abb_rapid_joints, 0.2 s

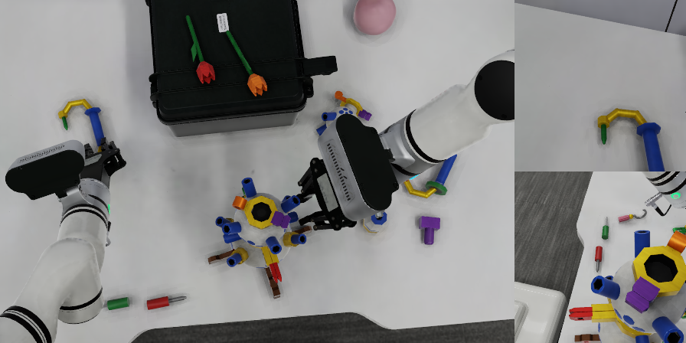R joints 47 104 -101 -63 72 87 -77, 328 -43 191, -13 50 -86, 97 26 1, 24. L joints -29 -111 138 49 24 -33 -106, 467 259 34, 71 11 -70, 27 -95 13, 23. Camera 160 27 977, 27 -1 -96, -5 -100 0
T_ROB_R: MoveAbsJ [46.5,103.8,-101.0,-63.4,72.1,87.0,-77.2], vmax, fine, tool0;
T_ROB_R: g_MoveTo 23.6;
T_ROB_L: MoveAbsJ [-28.5,-110.6,137.9,49.4,24.4,-32.9,-105.7], vmax, fine, tool0;
T_ROB_L: g_MoveTo 23.1;

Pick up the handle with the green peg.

T_ROB_R: g_MoveTo 23.7;
T_ROB_L: MoveAbsJ [-32.5,-113.4,136.3,39.5,27.3,-27.5,-109.3], vmax, fine, tool0;
T_ROB_L: g_MoveTo 23.3;
